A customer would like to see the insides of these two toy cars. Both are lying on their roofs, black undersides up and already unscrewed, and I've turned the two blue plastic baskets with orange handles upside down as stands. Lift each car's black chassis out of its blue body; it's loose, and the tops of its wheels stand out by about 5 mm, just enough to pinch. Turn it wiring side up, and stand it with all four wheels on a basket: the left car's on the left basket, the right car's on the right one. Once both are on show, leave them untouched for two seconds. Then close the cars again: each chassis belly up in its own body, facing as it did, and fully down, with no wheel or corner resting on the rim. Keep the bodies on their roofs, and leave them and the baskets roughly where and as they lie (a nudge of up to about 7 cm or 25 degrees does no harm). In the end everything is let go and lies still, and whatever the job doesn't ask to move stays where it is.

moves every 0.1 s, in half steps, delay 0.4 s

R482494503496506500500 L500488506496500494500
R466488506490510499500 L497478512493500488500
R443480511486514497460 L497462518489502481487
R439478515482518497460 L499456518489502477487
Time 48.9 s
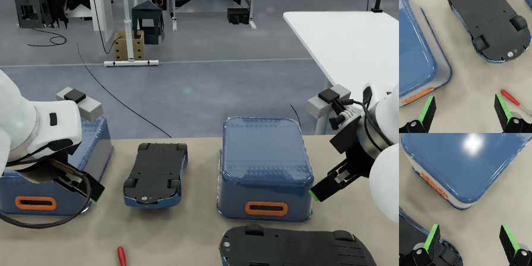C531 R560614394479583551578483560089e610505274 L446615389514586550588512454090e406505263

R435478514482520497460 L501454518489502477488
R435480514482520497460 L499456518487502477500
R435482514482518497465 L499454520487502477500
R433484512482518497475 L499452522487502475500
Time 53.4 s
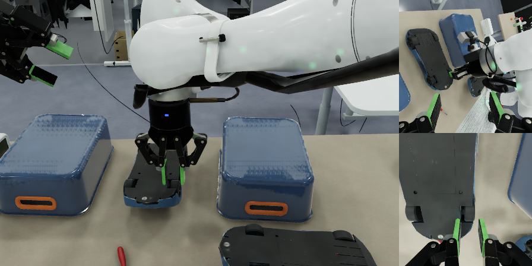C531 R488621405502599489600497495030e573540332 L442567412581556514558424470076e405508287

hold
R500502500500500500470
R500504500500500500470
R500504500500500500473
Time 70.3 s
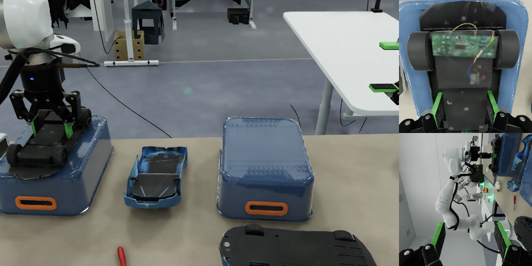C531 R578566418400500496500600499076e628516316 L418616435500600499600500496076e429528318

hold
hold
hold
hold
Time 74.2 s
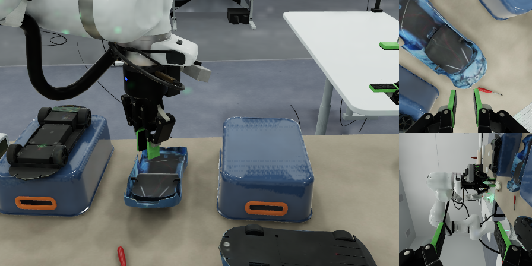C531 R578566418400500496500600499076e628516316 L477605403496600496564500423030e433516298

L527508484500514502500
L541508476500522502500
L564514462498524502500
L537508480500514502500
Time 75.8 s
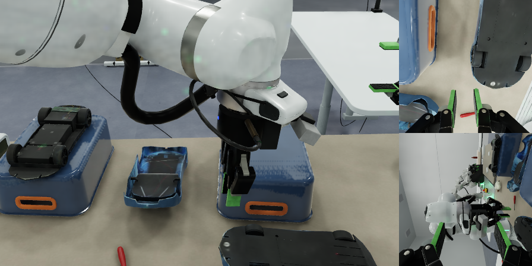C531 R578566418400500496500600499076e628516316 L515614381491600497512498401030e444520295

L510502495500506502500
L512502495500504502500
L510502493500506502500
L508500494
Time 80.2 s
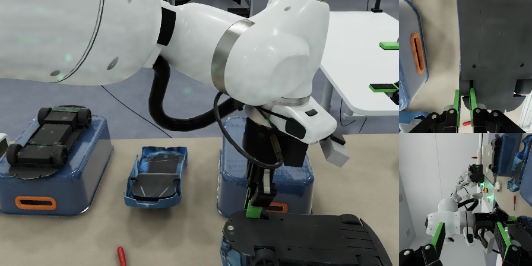C531 R578566418400500496500600499076e628516316 L522614377489599496503497400017e448524297

L492460504475474491490
L492460506475472491490
L494462506475472489490
L494462506475472489490
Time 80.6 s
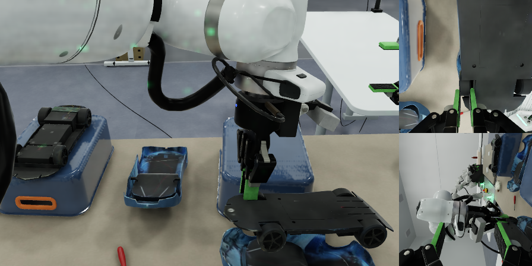C531 R578566418400500496500600499076e628516316 L520607378495597478521479405017e448527303

L494462506475472487490
L492462504477474485490
L494464506479472485490
L494466502479472483490
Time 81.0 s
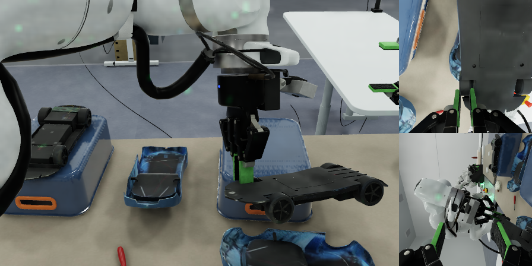C531 R578566418400500496500600499076e628516316 L518600380508592461539461417017e446529310

L492468502479472481490
L490468503479472481490
L494470504481472479490
L494470504483472479490
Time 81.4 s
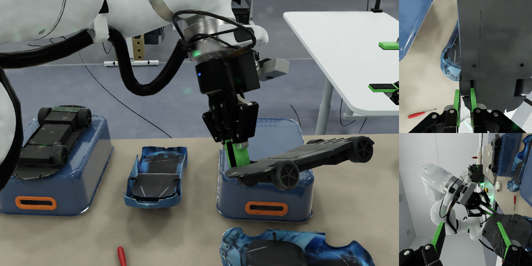C531 R578566418400500496500600499076e628516316 L516594381526583450550444434017e441529313

L492474504485472477490
L492472504485472477490
L494476504485470475490
L492476506487470475490
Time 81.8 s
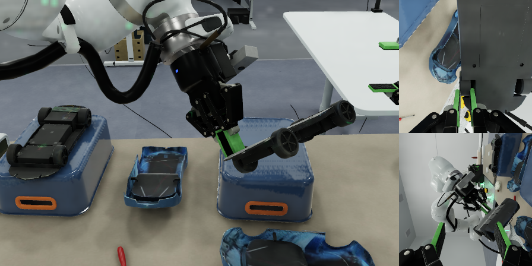C531 R578566418400500496500600499076e628516316 L514589383545572447553431452017e435526313

R498500500 L490478505490472473490
L490478505490472473490
R478500499 L492480506492470473490
R460500498 L492480506494470474490
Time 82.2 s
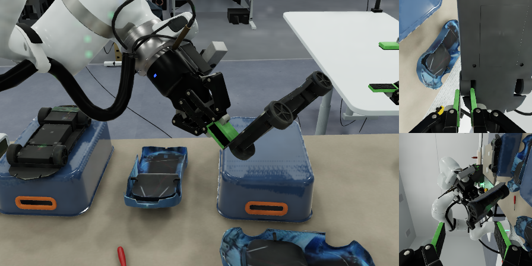C531 R578566418400500496500600499076e628516316 L512585385569555453549417474017e428520308

R436502496 L492482504495476476490
R430500498 L492486504497480480490
R430500498 L494486506499480482490
R458500500 L498486502501488488490
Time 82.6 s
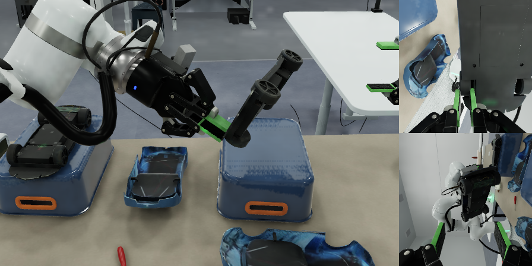C531 R574566417400500496500600499076e627516316 L510582387586538466537408490017e423515303

R458500498 L496486500501488488490
R448498499 L496486508499484484490
R424500498 L492486508499480480490
R448502499 L494490500501488486490
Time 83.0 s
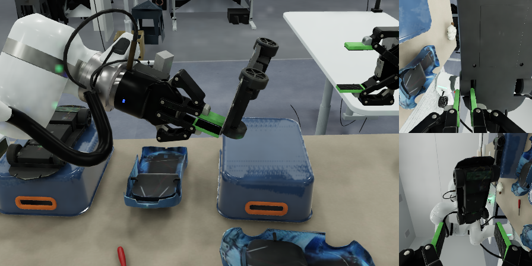C531 R560566417400500496500600499076e622514314 L509581387593527477527404496017e420513299

R460500500 L496486504503488488490
R450498499 L494484506501484484490
R422500496 L490486505501480480490
R446502499 L494490500503488486490
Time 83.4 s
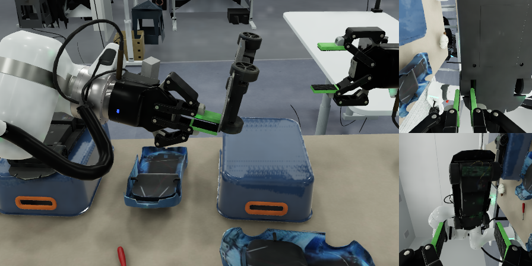C531 R549566416400500496500600499076e619514314 L508580389597519486519402500017e418511296

R462500500 L498488502503490490490
R462498500 L498486506503490490490
R446500499 L494490504503490490490
R454502501 L494490500502492492490
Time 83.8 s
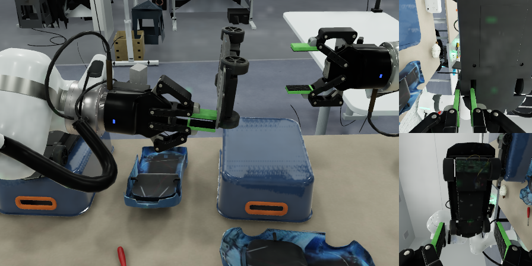C531 R536566416400501496501600499076e616513314 L506579390600508497508400501017e417510294

R474498503 L496486502502494494490
R478500503 L498488500502496494490
R478500501 L500492500
R480500503 L498492502
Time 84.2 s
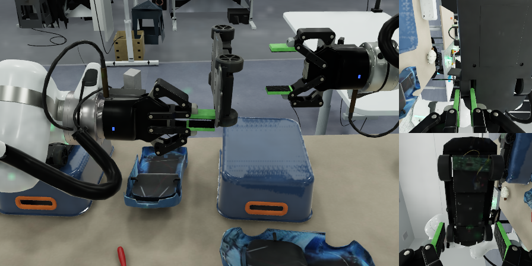C531 R528566415400501496501600499076e614513314 L506579391600503503503400501017e417510293

R486498503 L498490502
R486498503 L498490502
R484500501 L500494500
R484500501
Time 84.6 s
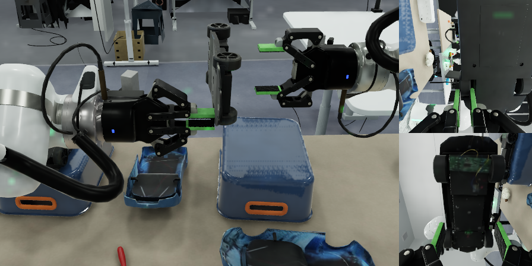C531 R523566415400500496500600499076e613514314 L506579390600502505502400501017e416510292

R490500501
R496500504
hold
hold
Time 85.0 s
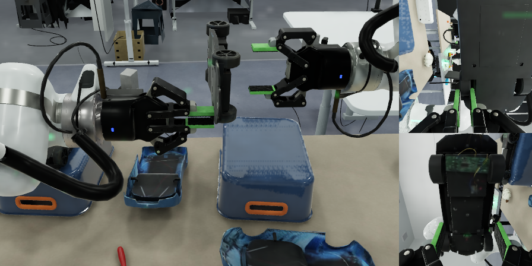C531 R521566415400500496500600499076e612514315 L506578391600501505501400500017e416510292

hold
hold
hold
hold
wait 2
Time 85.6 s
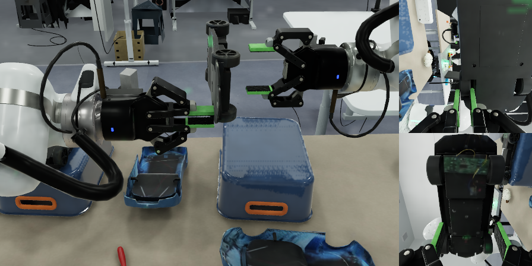C531 R520566415400500496500600499076e612514315 L506577391600501505501400500017e416510292

R488496499
R476494499502498500500
R464494500
R464496502
R470496500
R478496501
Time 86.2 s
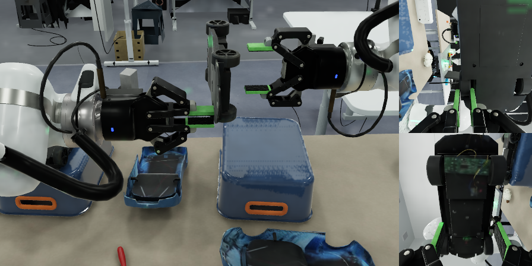C531 R519566415400500496500600500076e612514315 L506577391600501505501400500017e416510292

R484498501
R484500501
R484500499
R484498499500500502500
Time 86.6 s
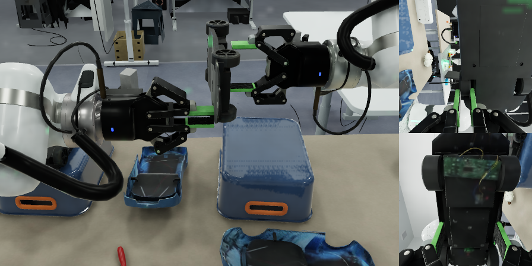C531 R512565415400500495500600501076e610515316 L506577391600501505501400500017e416510292

R488498501
R492500502
R492500502
R494500500500500500460
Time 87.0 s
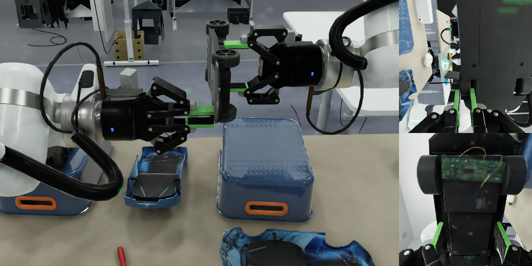C531 R508564415400500495500600500076e610515317 L506577391600501505501400500017e416510292

R496500500500500500460
R500500502500500500460
R500500502500500500460
R500500500500500500460
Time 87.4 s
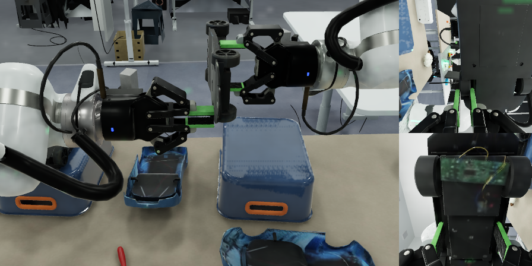C531 R507564415400499495499600500074e609515317 L506577391600501505501400500017e416510292

R500500500500500500460
hold
hold
hold
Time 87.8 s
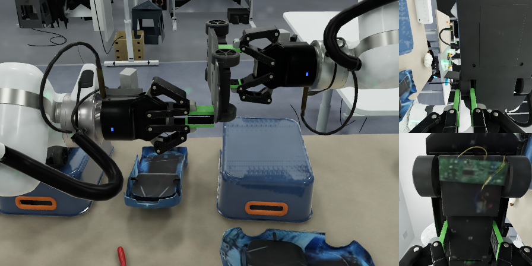C531 R507565415400499495499600500062e609515318 L506577391600501505501400500017e416510292

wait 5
L500500500500498500514
L500500500500498500513
L500500500500498500513
L498500502500500500506
hold
hold
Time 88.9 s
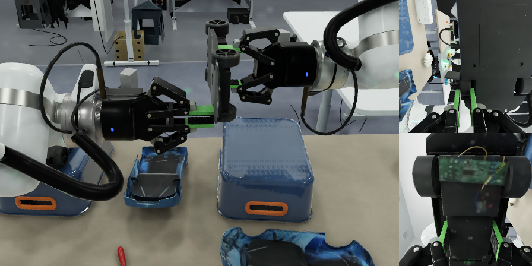C531 R507565415400499495499600500062e609515318 L506577390600500505500400500024e416510292

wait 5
R510504503500500494490 L492502500
R518510505501502488490 L484502499
R535524512499502476490 L466500498
R545536513500502468490 L456500495
R547542517500500462490 L456498493500502500500
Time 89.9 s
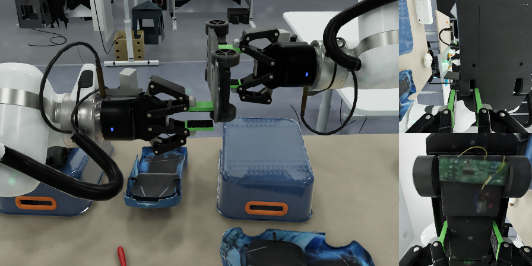C531 R507565415400500495500600500062e609515317 L505577391600501505500400500030e416510292

R539540516498500460490 L464498494
R525542517498502458490 L480498497
R519542515500502460490 L490498497
R517542515500502460490 L498500496
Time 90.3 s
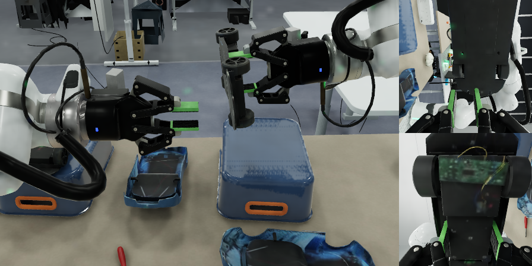C531 R515570417402518497518598500062e609514315 L498577391600500505500400500030e414509292

R519542517500502460490
R519542521500502460490
R517544519498502460490
R519544521498502460490
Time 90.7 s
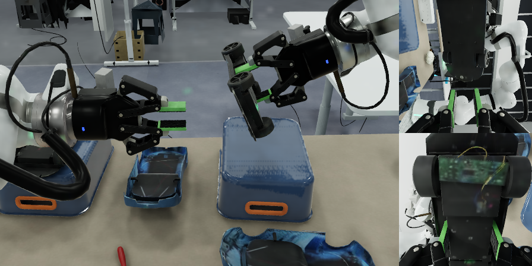C531 R521580421412548498548588499062e608514314 L494577391600500504500400500030e413509292

R519542521500502460490
R519540521500502460490
R519542521500502460490
R521540521500502460490
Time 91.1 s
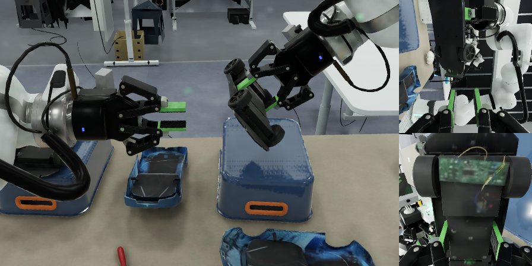C531 R525588424430571498571570497062e605515316 L494577390600500504500400500030e413509291

R521540521500502460490
R521538519500502460490
R519536519500502462490
R511522515499500476490
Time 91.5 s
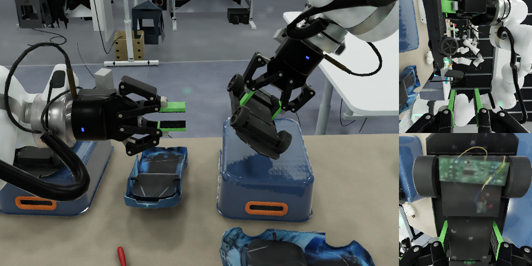C531 R528596427450587499586550496062e602517319 L494577390600500504500400500030e413509291

R509518515499500480490
R515518513501500478490
R511522511501500478490
R504516508501500484490
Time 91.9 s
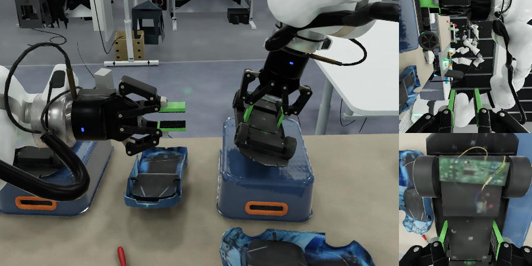C531 R532604430476597499597524495061e597521324 L494577390600500504500400500030e413509291

R511512511501500486490
R509512511501500486490
R506514508501500486490
R506512508501500488490
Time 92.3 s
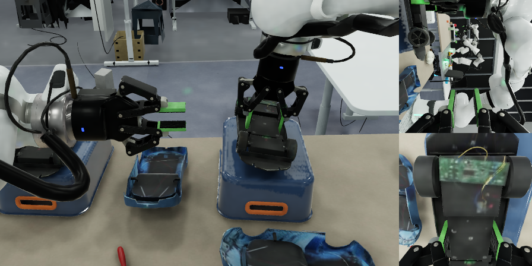C531 R534607432489599499599511494061e594525327 L494577390600501504500400500030e413509291

R506506506500500492490
R504504504500500494490
R502502504
R500502504
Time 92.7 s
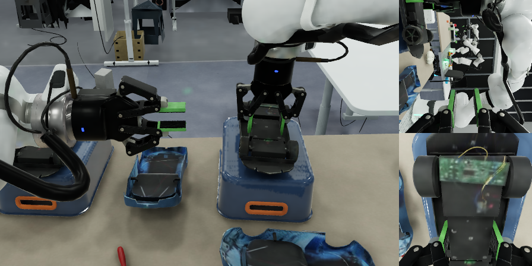C531 R535610433496600499600504494061e592527329 L494577390600501504500400500030e413509291

R502502504
R502502502
R500502502
hold
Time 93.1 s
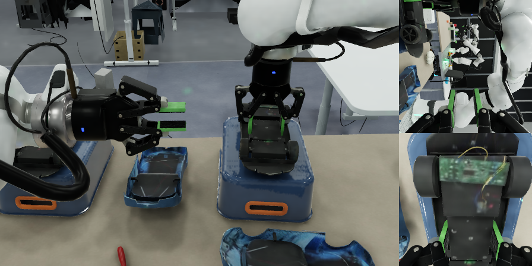C531 R535610433499600499600501493061e591528330 L494577390600501504500400500030e413509291

hold
hold
hold
hold
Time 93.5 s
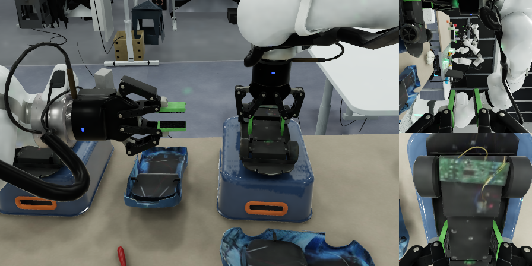C531 R536610434500600499600500494061e591528330 L494577390600501504500400500030e413509291

R500508500
R500514500
R500522500
R500524500
R500518500
R500510500
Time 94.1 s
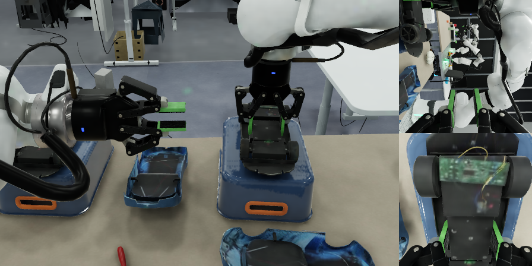C531 R536611434500600499600500494061e590528330 L494577390600501504501400500030e413509291

R500504500
R500504500
R500504500500502500514
R500504500500502500514
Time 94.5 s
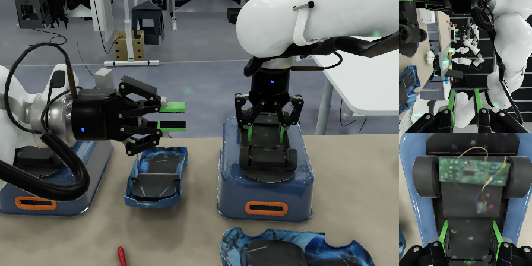C531 R536615434500600499600500494062e590529331 L494577390600501504501400500030e413509291

R500504500500500500514
R500504500500500500508
hold
hold
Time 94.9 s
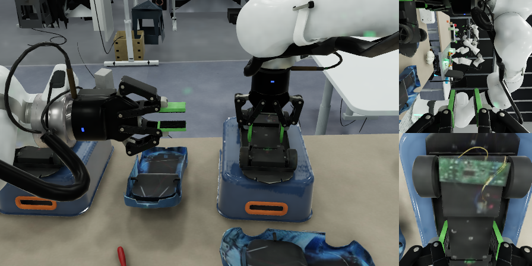C531 R536615434500600499600500493065e590529331 L494577390600501504501400500030e413509291

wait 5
R500486500
R500474500
R500448498
R500434496
R500438498
